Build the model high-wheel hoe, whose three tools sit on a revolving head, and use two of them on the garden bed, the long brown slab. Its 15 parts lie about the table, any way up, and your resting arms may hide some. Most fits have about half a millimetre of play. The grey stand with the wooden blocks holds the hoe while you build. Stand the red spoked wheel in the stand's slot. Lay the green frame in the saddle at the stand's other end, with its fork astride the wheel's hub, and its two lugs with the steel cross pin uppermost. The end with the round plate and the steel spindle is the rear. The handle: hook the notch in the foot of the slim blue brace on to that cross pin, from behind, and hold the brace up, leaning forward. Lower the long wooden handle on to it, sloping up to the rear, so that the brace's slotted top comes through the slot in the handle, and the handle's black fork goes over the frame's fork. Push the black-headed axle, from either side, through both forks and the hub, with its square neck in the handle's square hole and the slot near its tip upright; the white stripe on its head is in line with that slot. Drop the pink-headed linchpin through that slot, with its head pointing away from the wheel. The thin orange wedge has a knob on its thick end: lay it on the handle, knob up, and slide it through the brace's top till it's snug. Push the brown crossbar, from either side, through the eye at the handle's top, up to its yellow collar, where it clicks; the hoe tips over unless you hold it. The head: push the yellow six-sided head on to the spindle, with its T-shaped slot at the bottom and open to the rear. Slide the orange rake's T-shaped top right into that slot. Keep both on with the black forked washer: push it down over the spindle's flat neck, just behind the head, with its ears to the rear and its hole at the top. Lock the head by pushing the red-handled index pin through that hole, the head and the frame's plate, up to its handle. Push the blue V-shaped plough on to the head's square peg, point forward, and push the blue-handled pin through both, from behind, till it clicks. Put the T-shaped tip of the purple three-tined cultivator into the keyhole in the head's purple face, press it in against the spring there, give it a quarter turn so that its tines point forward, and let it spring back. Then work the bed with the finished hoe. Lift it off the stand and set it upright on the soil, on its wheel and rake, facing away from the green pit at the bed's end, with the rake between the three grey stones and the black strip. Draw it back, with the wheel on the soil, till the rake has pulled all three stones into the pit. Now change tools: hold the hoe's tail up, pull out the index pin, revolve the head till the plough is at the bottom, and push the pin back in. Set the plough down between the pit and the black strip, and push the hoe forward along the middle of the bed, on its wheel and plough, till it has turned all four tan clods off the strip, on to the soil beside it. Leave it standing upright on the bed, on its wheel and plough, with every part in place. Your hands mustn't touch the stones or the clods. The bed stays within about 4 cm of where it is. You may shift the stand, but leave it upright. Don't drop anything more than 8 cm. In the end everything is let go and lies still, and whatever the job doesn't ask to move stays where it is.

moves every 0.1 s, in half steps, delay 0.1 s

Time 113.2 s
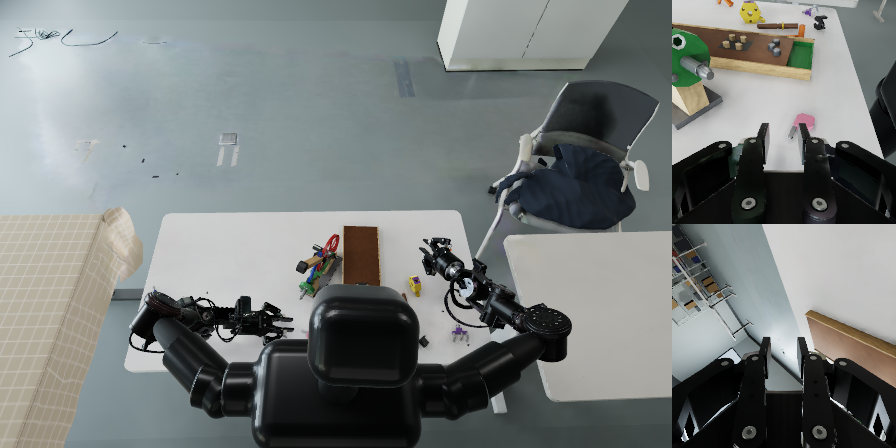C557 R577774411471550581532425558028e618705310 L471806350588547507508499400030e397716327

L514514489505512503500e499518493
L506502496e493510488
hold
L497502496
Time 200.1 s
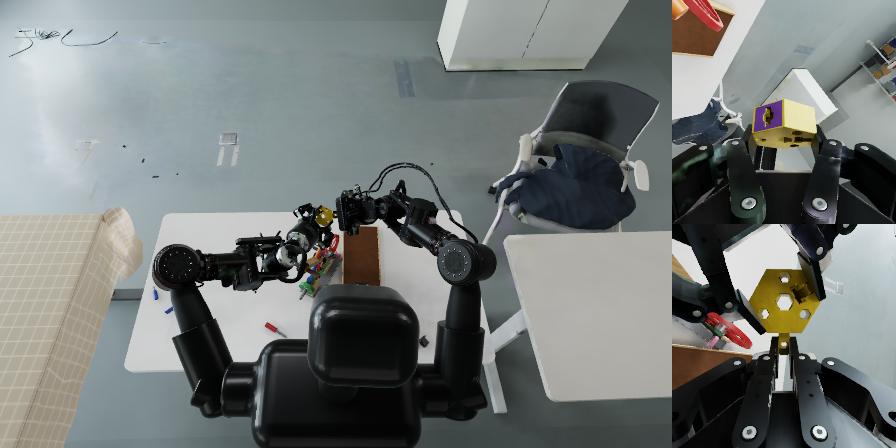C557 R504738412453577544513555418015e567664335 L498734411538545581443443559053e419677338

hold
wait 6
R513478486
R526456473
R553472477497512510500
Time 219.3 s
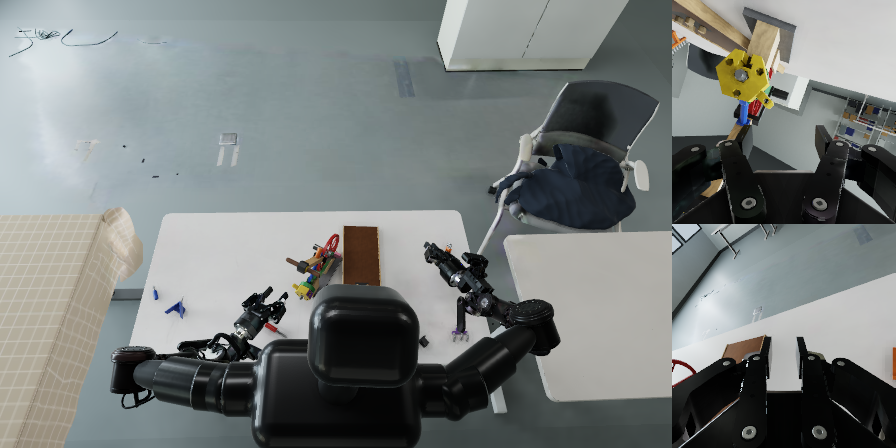C557 R582779412468534589417445491025e614708316 L458782375551523583415527545061e386725299

R524522501491530560500 L408446549523494527500e482448482
R521520502493530561500 L408450544520496527500
R521520502492530558500 L407448546522496528500
R520520501492530558500 L406446548523494527500
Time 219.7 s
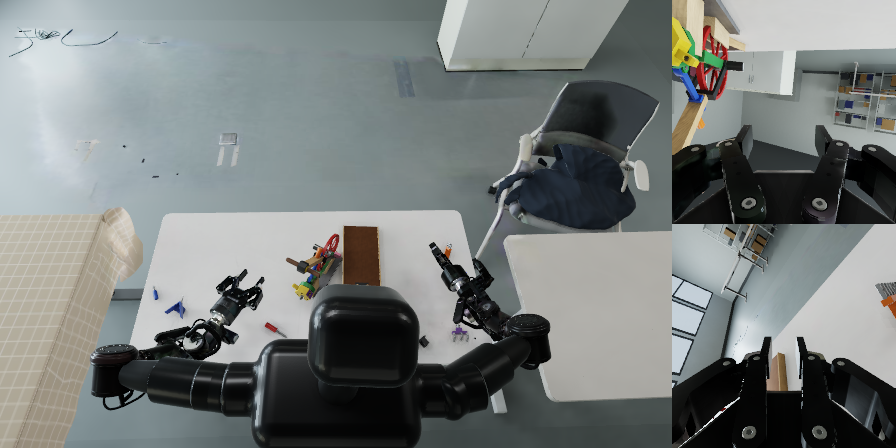C557 R587782413476526593449415511025e614718311 L440772384544519588410503544061e382714297

R521518503493532556500e496548471 L408446547523494527500
R521518503492532558500e493548468 L408446547522496528500
R524520501491532560500 L408446547522496528500
R521520502490532557500 L408446547523494527500
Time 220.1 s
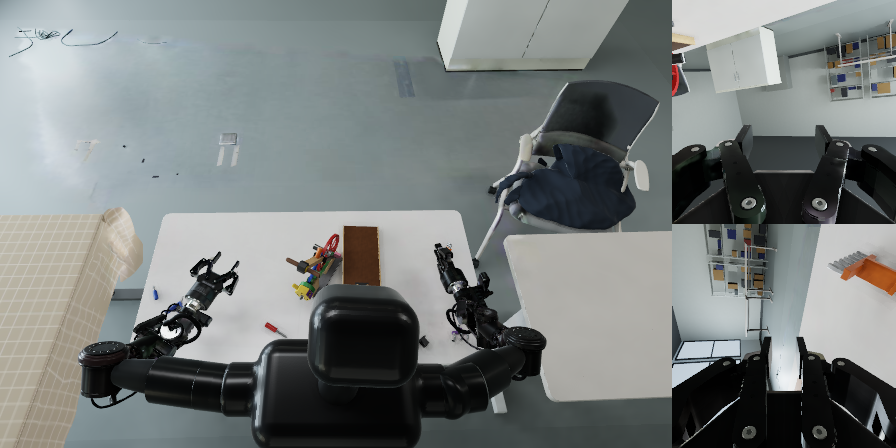C557 R593785414487524596495403523025e613727307 L421761394538512592411478540061e381707296

R519518502491534556500 L411446546523496527500
R515516501493534556500e488534479 L411446546521496526500
R515516501493534556500e487536476 L424454539518496522500
R519518502492534558500 L440462531516496517500
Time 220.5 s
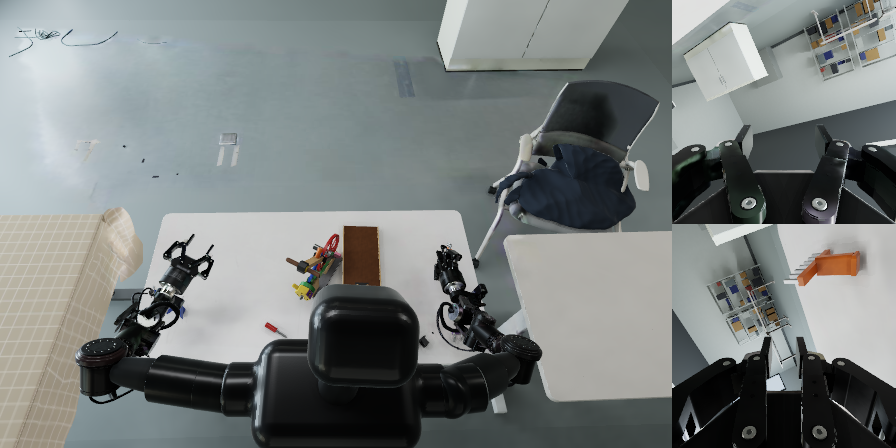C557 R598789415502528596541412525025e611733304 L402751403533505594416456532061e381706297

R516516503491536556500 L460476523512498512500
R516514503492536554500 L471482519509500509500e501520498
R514514502492536554500 L486490511e501518494
R517514502492538554500 L495500502
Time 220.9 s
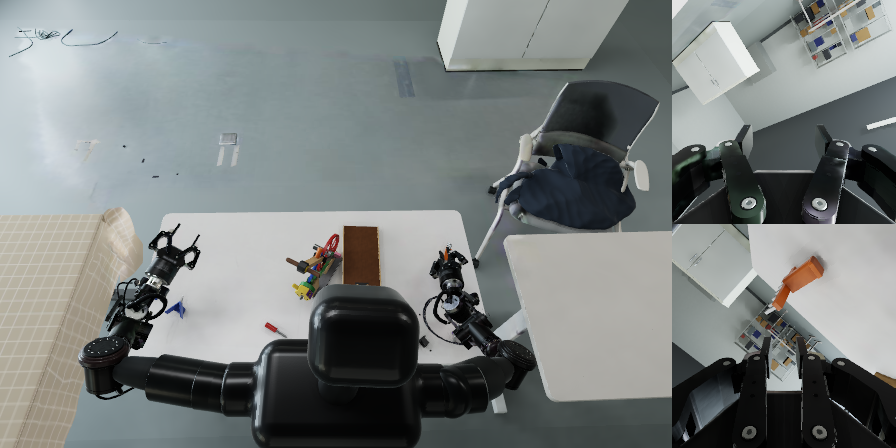C557 R604793415514538592578439513025e608738302 L394745407532500595420447527061e381708298

R513514504492536554500 L503506499
R515514505493536552500
R516510503494534544500e475526501
R513506504495530538500e475524501
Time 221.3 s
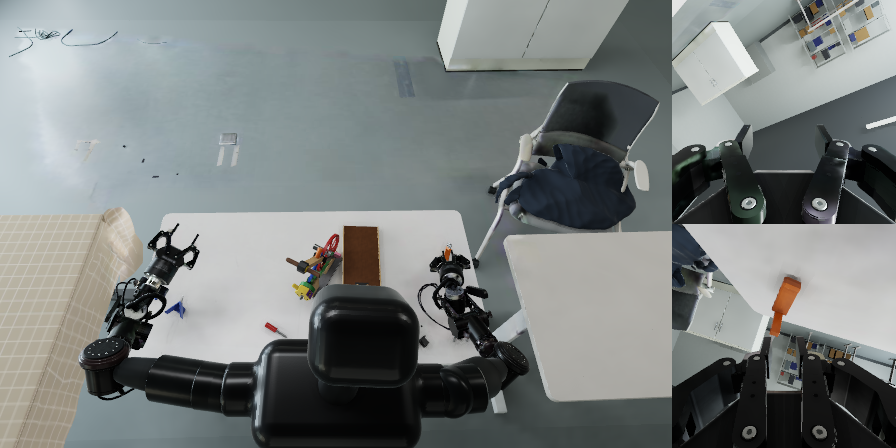C557 R608798415521550584596473492025e605741302 L394746407532500595420447527061e381709298

R511510501495524533500
R510506503497520525500
R509502504497518521500 Le499510488
R506500505498514519500 Le500510487
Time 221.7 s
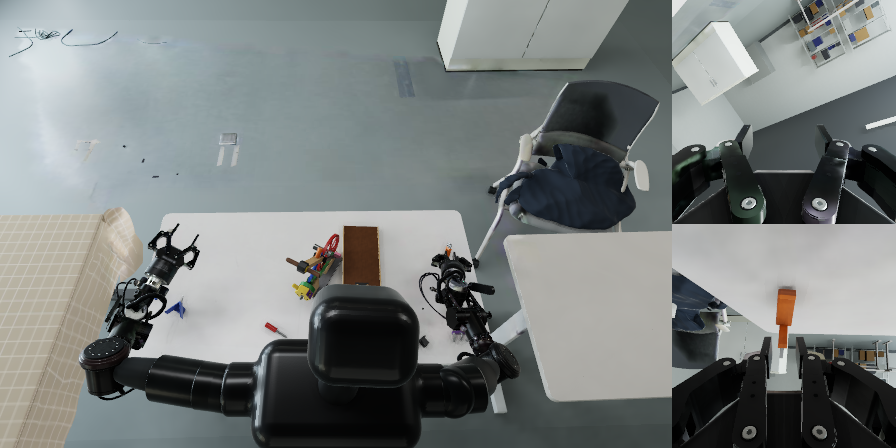C557 R610801414523559578597495475025e601745303 L394746408532500595420447527061e381709298

R505498504500508509500
R501496503
hold
R499496502
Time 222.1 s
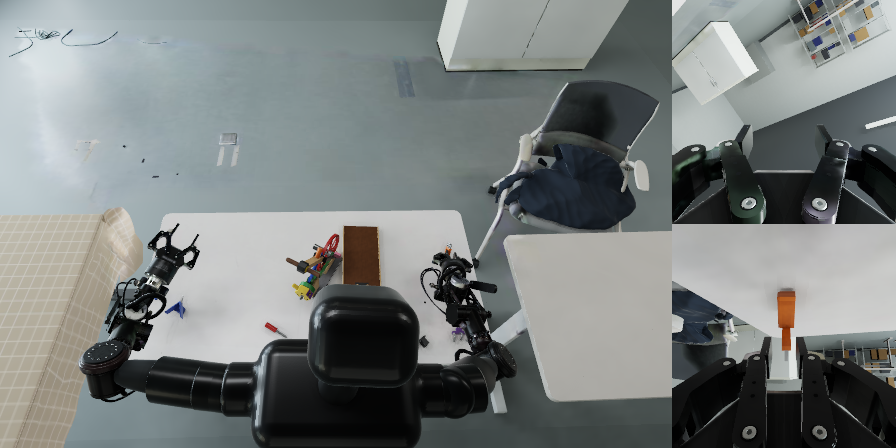C557 R611801415524561576595500470025e600745304 L394746408532500595420447527061e381711296

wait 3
R503508512
R505516522
R502516523
R502508514
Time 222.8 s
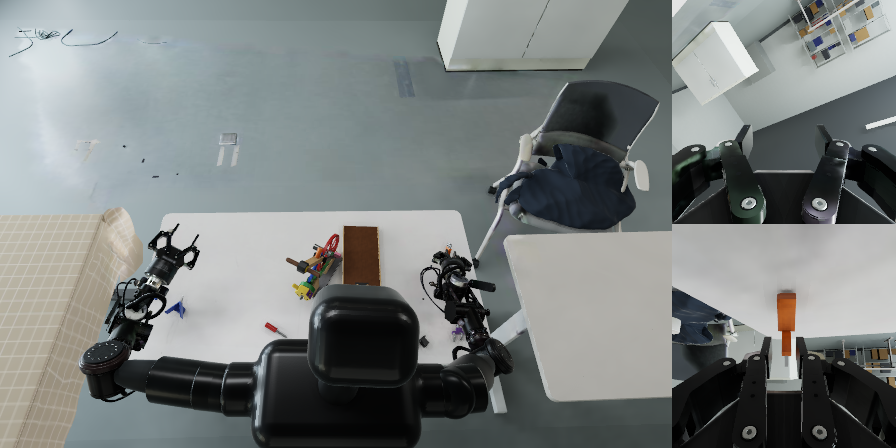C557 R612803417524560576595500470025e599745306 L394746408532500595420447527061e381711296

R501506512
R500508513
R500508513
R500508513
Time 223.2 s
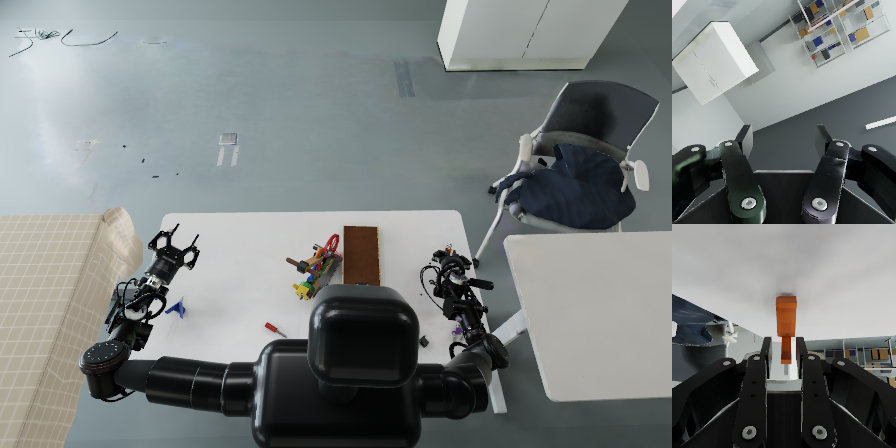C557 R612805419524560576595500470025e597745309 L394746408532500595420447527061e381711296

R500506513
R500506513
R500504509
R497500505
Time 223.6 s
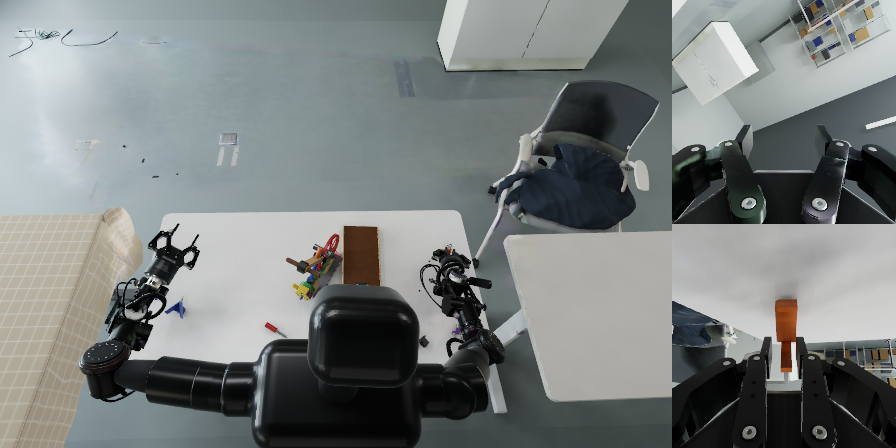C557 R613807421524560576595500470025e595745312 L394746408532500595420447527061e381711296

R496498503
R496498503
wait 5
R499498502502498501475
R500500500500498500475
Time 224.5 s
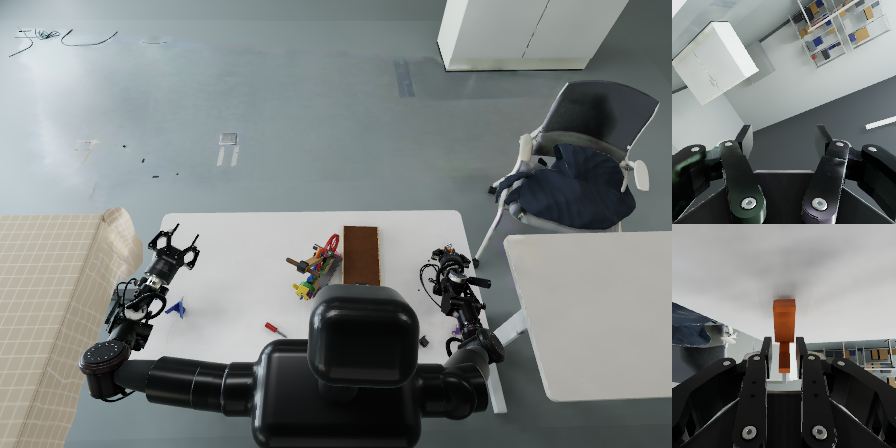C557 R612807422523560576596500471020e595745312 L394746408532500595420447527061e381711296

R504502497500500500487
R504502497500500500492
R504502497498500499492
R505502498498500499492
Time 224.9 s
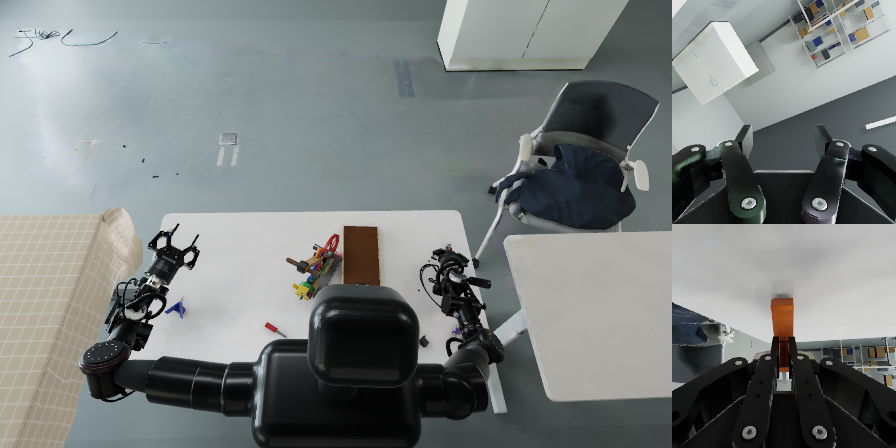C557 R612807422522560577596501471010e595745312 L394746408532500595420447527061e381711296

R505502498
R504502497
R504500497
R504502497
R504502497
R504502497
R504502497
R504502497
R504502497
R504502497
hold
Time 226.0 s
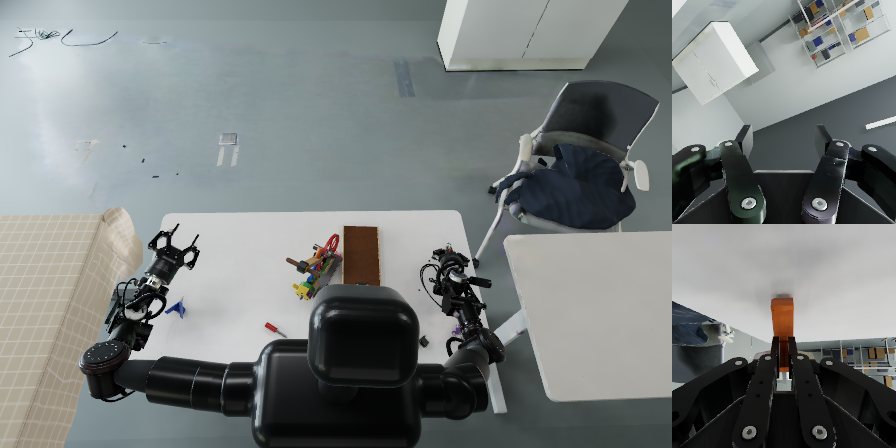C557 R612807422523560577596500471010e596744312 L394746408532500595420447527061e381711296

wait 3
R500472500
R500442500
R479434507505482485492
R456446508509464469492
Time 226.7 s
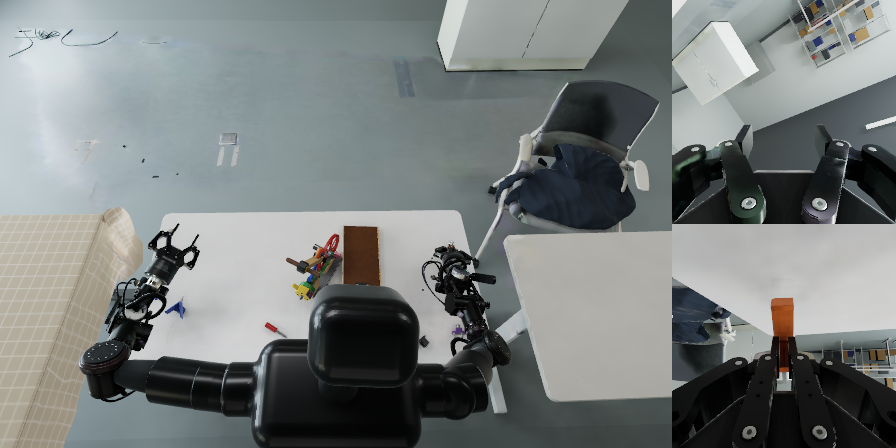C557 R612799422523560577596498474010e599743310 L394746408532500595420447527061e381711296

R433472496508452461492
R421482489508446460492
R409498472505444462492
R405506463504442464492
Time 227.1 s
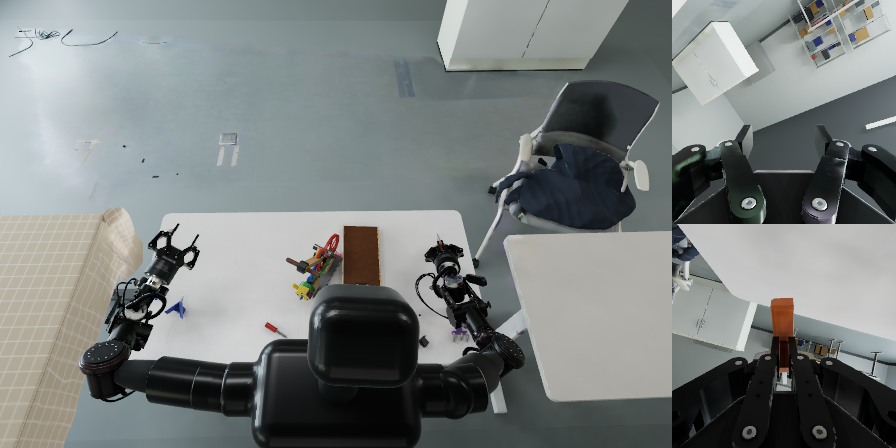C557 R598793422509550586595470507010e604740306 L394746408532500595420447527061e381711296

R402514450501442465492
R404516442501442465492e518488476
R406514437503442466492e518488477
R412514433505444467492
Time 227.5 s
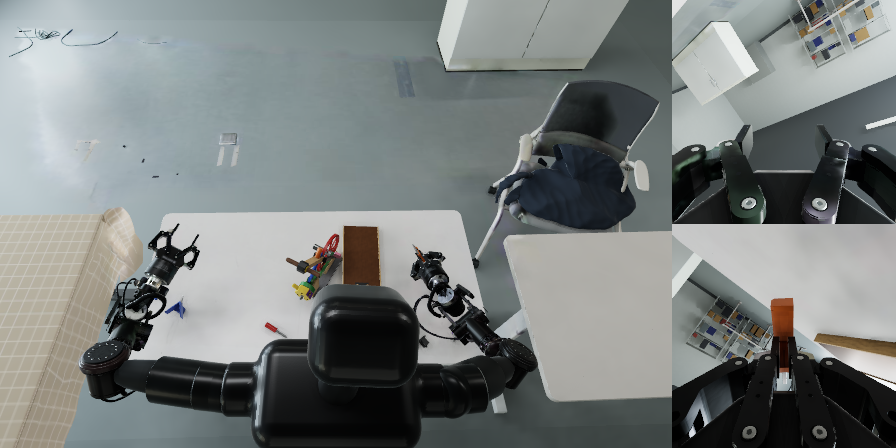C557 R577795412485549586572446543010e609736302 L394746408532500595420447527061e381711296

R420508437510444465492
R427504440514444462492
R435494451519448460492
R438486459523452462492
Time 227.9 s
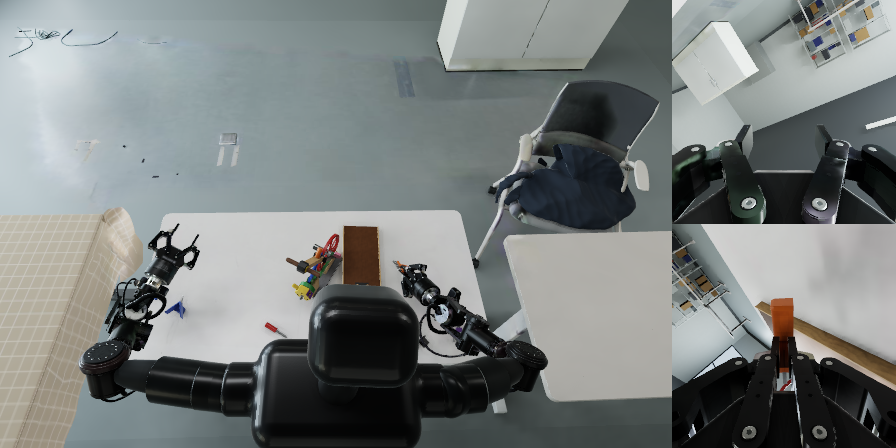C557 R560796398465549580532426560010e613732300 L394746408532500595420447527061e381711296

R441474467529456463492
R445466471534458461492
R437456470542460465492
R430450466546462469492
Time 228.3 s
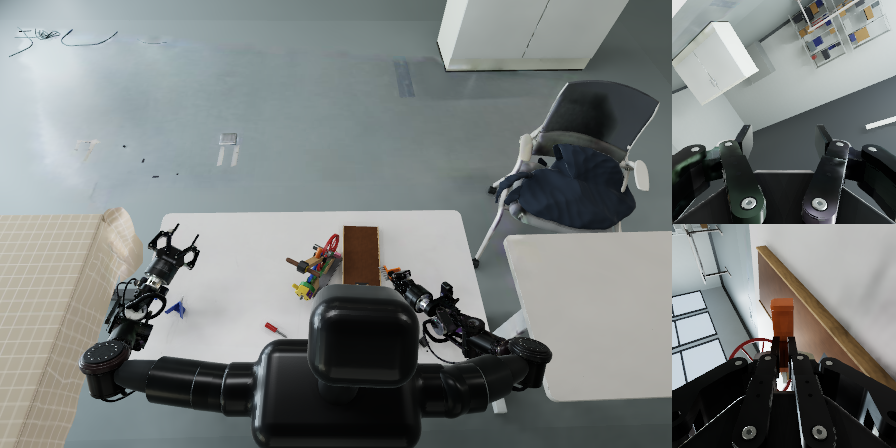C557 R547791391453543577489411544010e615728301 L394746408532500595420447527061e381711296

R421450453544464477492
R413448445544468483492
R410456434537470489492e492522489
R408466424532472493492e488528488
